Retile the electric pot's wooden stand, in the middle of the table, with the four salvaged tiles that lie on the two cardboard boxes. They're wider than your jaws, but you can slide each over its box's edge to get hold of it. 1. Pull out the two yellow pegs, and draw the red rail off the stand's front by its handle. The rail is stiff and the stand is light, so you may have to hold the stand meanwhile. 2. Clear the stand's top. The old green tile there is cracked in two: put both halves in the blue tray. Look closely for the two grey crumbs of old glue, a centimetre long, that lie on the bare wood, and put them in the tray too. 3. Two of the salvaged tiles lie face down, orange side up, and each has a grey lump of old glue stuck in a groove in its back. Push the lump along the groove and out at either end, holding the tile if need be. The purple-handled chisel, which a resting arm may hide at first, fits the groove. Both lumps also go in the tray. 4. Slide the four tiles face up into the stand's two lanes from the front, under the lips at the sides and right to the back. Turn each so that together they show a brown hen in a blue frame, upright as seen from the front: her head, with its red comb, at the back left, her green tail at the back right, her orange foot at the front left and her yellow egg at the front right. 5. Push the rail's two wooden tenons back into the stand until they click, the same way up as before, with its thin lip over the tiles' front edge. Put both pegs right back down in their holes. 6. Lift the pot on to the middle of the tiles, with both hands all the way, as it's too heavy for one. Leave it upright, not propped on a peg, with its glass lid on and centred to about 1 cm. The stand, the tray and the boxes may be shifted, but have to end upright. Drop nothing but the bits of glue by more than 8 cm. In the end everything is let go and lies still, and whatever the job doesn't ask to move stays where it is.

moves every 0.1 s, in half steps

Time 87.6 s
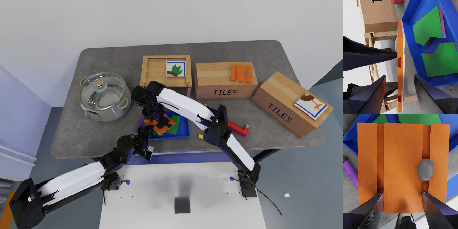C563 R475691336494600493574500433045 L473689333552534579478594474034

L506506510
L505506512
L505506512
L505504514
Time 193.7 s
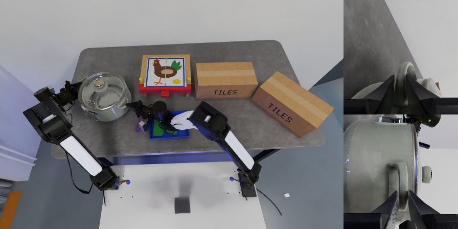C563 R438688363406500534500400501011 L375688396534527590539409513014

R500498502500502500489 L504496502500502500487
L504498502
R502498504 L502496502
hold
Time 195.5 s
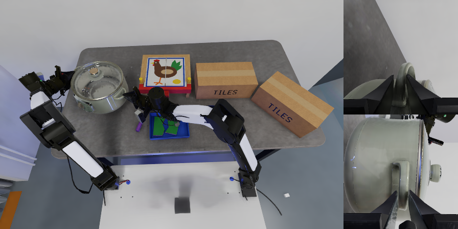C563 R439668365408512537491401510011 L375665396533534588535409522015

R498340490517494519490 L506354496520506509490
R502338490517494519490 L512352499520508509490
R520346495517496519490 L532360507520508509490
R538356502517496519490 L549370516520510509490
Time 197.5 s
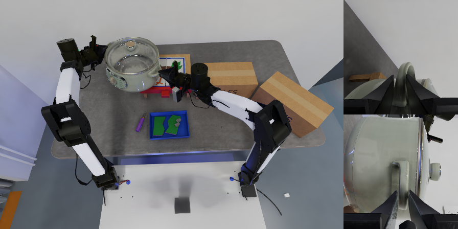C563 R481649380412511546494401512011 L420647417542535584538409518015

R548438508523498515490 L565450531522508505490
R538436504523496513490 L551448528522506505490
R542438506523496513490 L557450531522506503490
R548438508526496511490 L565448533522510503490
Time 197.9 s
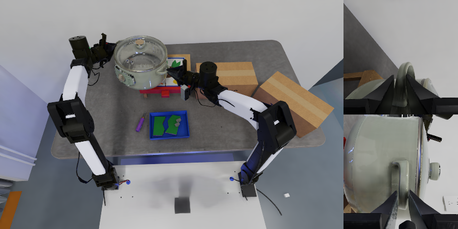C563 R491650384413511548495401514011 L430648421543535583539410517014

R538438504526496511490 L553448528522508503490
R542438504526496511490 L557448529520506501490
R546436504528496511490 L565446531520508501490
R538436502528494509490 L553446528520506501490
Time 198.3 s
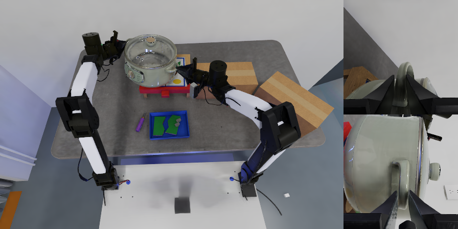C563 R501652388414511550497401516011 L441649427546535582541410516014

R534434502530494509490 L549444524522504501490
R528432499532494509490 L545442522522506499490
R528430499532496507490 L541440524522504499490
R524428497534494508490 L537438522522504499490
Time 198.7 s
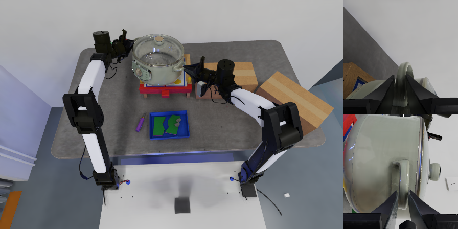C563 R508653390415512551497402518011 L449651430547537580541410517014

R512426495534494508490 L521434515524504499490
R506420494536494508490 L517426513526504499490
R506420494536494508490 L519426513526504499490
R506422494536494508490 L519426513526504499490
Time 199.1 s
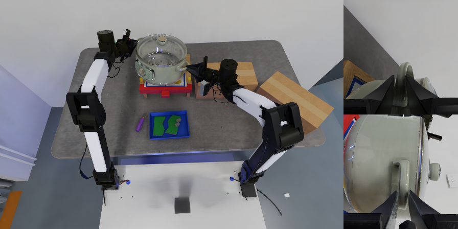C563 R511654391415512552497402518011 L452652432548537580541410517014

R506422492536492508490 L517426513526502499490
R506422494536494508490 L517426513526504499490
R506422492536494508490 L517428513526504499490
R506422492536494508490 L515428513526504499490
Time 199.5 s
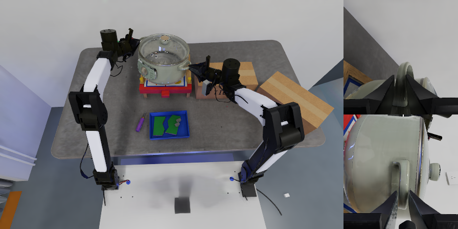C563 R514654392416512553497402518011 L455652433548537579541410517014

R500422492536492508490 L510428510526502499490
R494422490536492508490 L506428508526502499490
R493422488536492508490 L502428506526502499490
R492422490536492508490 L502428506526502499490
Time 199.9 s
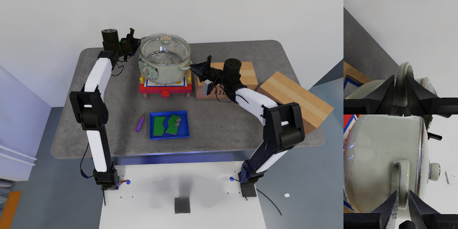C563 R515654392416512553497402518011 L456652433548537579541410517014

R492422490536492508490 L502428506526502499490
R492422490534492508490 L502428506526502499490
R492424490534492508490 L502430506524502499490
R493430488530492507490 L504438504522502499490
R491440488526492507490 L502454502518502501490
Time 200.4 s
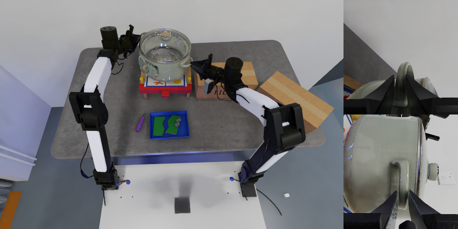C563 R515648392416506553499400509011 L457645434549530582541409509014

R491458488518492505490 L500474502510502500490
R492478492510494502490 L500494502
R494492494 L500506500
R494496496 L500508500
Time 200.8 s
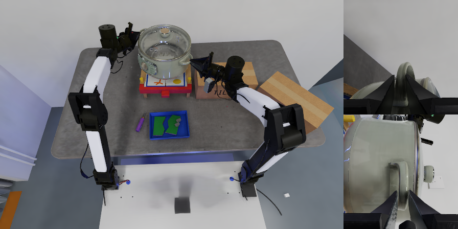C563 R514644392414502551500400504011 L457642434550527582541409506013

R496496498 L500506500
L500506502
L498506502
L498506502
L500504500
L500504500
L500504502
L498504502
R500514498 L496516500
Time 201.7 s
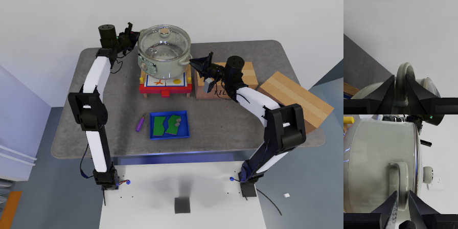C563 R514644391414502551500400503011 L457643434550528582541409506013

R498528496 L496530496
R498542496 L498540496
R500550502 L498534496
R502536504 L498508498
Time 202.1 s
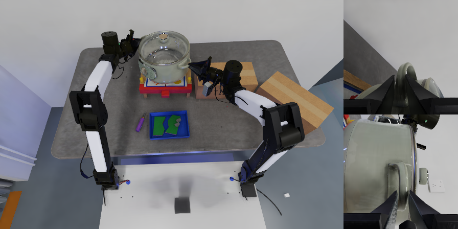C563 R513649390413501550500400502012 L456652433550531581541409509013

R504532506 L500500500506500500490
R506532506 L500500500508500500490
R506538506 L500508500506500500490
R506532506494504500490 L500504498
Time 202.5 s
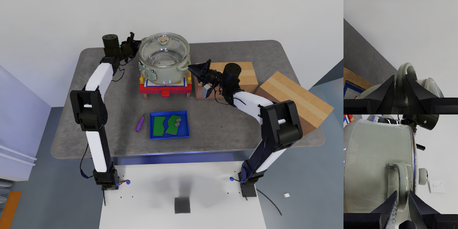C563 R512651390413500549500400501012 L456655433550530582540409508013

R506530506494504500490 L500500498
R506532506494504500490 L500502500
R506534506494504500490 L500502500
R506534506494506500490 L500504500
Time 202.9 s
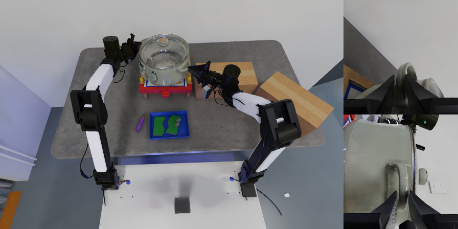C563 R512653390413499549501400500012 L456656433549529582541409508013

R506536506494506500490 L500506500
R506534508492506500490 L500506500
R508530508490506500490 L498506500
R508530508488506499490 L498506498
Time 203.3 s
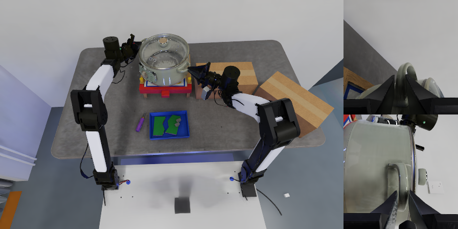C563 R512654389413498549501400498012 L456656434550527582540409506013

R508530508488506499490 L500506498
R508530508488506499490 L500506498
R508530508488506497490 L498506498
R508528508490506498490 L498506498
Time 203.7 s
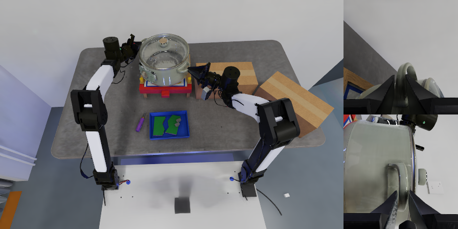C563 R512654389413498549501400497012 L456656433550527582540409505013

R508526508488506497490 L500506500
R506524508490504498490 L500506500
R506522508490504498490 L498506500
R506520508490504498490 L498506500
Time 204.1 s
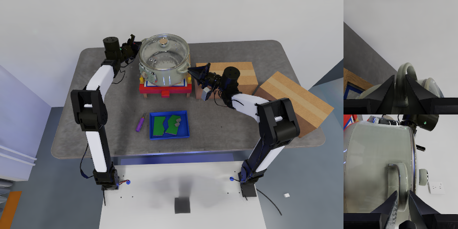C563 R512655389413498549501400498011 L456656433550527583541409505013

R504518508492504498490 L500506498
R504516508492504500490 L500506498
R504512506494504500490 L500506498
R504510506 L500508498
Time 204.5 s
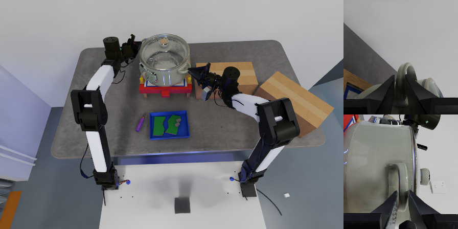C563 R513656389413499549501400500011 L456656434550526583542409504013

R502510506 L502508498
R502508504 L502508498
R502508504 L500506498
R502506504 L500508498
R502506502 L502508498
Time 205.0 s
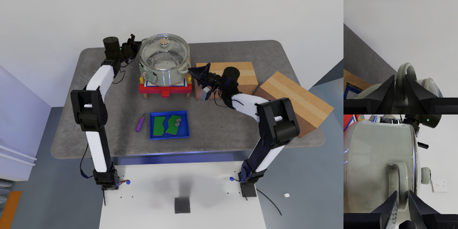C563 R513656390413500550501400501011 L456655433549526583541409504013

R500506502 L502508498
R500502500 L500508500
L500508500
R498502498500500500519 L502508498498500500518
R500502498500500500519 L502506498498500500518
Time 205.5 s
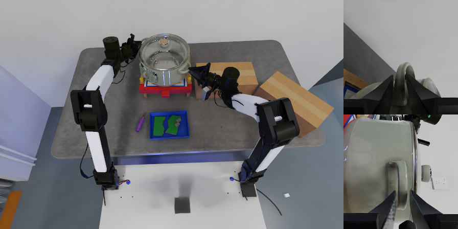C563 R513656391414500552501400501015 L456655433550526583540408505016

R498502496500496500514 L498508500498500502514
R495508488496492498500 L496518504
R494508490496492498500 L494518504498498506500
R496506492 L494518504
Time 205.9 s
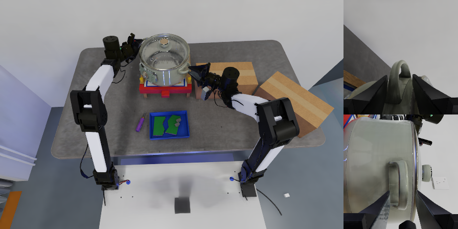C563 R513656391414500552501400501029 L457653433551525582539408504030

R498500494 L494516504
L494514504
L494508502
R519502489496500500500 L485502483
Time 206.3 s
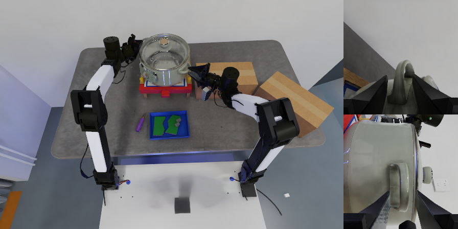C563 R513657390414500550501400501029 L457655433550527582541409504030

R537508478492500502500 L476496465
R561514473472510507500 L459490444498496510500
R571516469453518512500 L447486431497492518500
R571510471437528519500 L438492407495490532500
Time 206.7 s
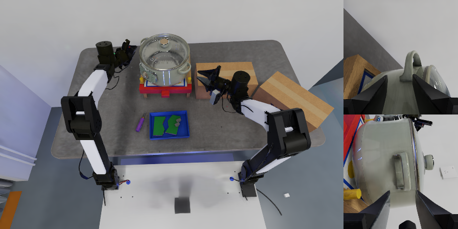C563 R523658385416505555504401515029 L451655423547532583545411508030

R569510473427536525500 L435496387492488542500
R571512473425544531500 L438496375494490550500
R571514469424546533500 L444498373495494556500
R576512467428550535500 L448504371495498558500
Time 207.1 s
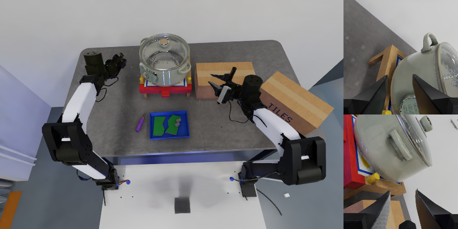C563 R536658379430519569528419551029 L440654401531546583568428515030

R576510465432554535500 L448504369497500560500
R578512462438558537500 L450502370497500560500
R580510460442562537500 L450502370497502560500
R584506456448566540500 L450502372499502560500
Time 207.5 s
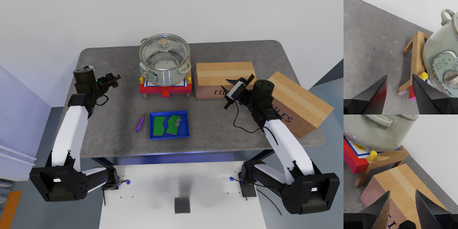C563 R553658370455537581568455558029 L430654372510556583592463514030

R584502454454568540500 L452500372499502558500
R584496452462570540500 L459498388500500550500
R584492450466570538500 L465498400500500544500
R578490450476566535500 L473498425503498532500
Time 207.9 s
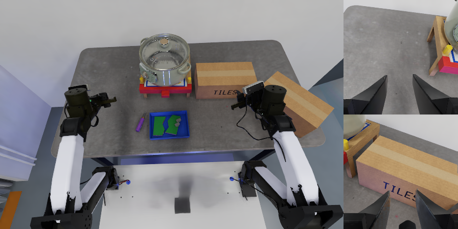C563 R569657361482549585595485529029 L422654352493555583599493513030

R572488451483562531500 L479496443503498524500
R556486463489550524500 L487498469501498512500
R543484474495538518500 L495500486
R525488487500520510500 L498500496
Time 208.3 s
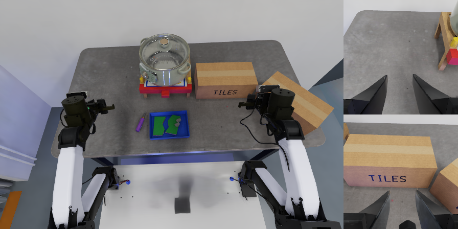C563 R578655354499555584600500501029 L420653347489554584599501513030

R510492496502508504500 L498498496
R502492500 L498498496
R502492500 L498498496
R502492502
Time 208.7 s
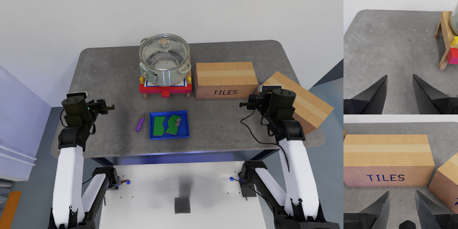C563 R579655354500555583600501499029 L420653347489554583599501513030

R502492502
R500492502
R500492502
R502494502
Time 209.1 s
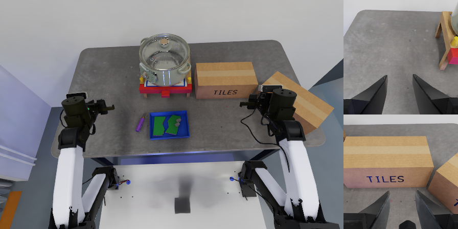C563 R579654354501554584600501499029 L420653346488554583599501513030

hold
hold
hold
hold
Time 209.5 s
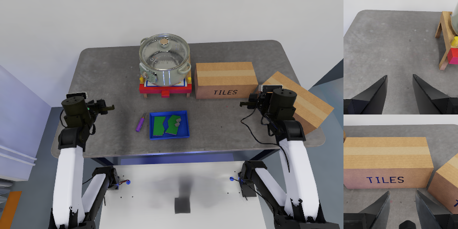C563 R579654354501554584600501499029 L420653346488554583599501513030

hold
hold
hold
hold
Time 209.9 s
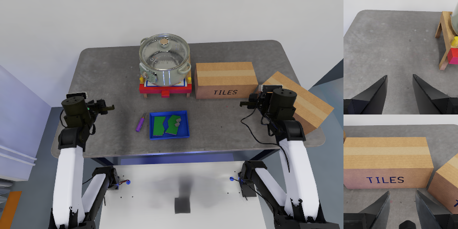C563 R579654354501554584600501499029 L420653346488554583599501513030

hold
hold
hold
hold
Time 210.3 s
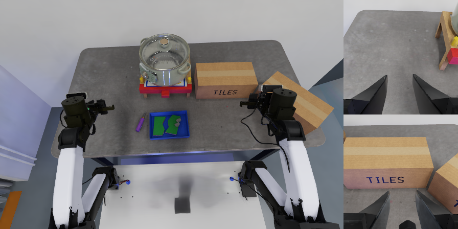C563 R579654354501554584600501499029 L420653346488554584599501514030

done
